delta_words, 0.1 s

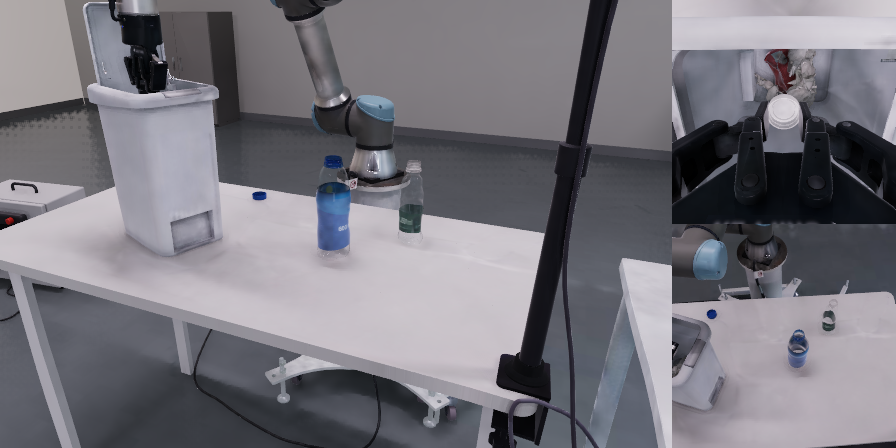R -378 177 1027, -3 100 0, -71 -2 70, 29. Camera 484, 0 40 92, 100 0 0

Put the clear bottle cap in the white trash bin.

R left 9 down 111 away 22 tipaway 1 tipleft 1 close 10
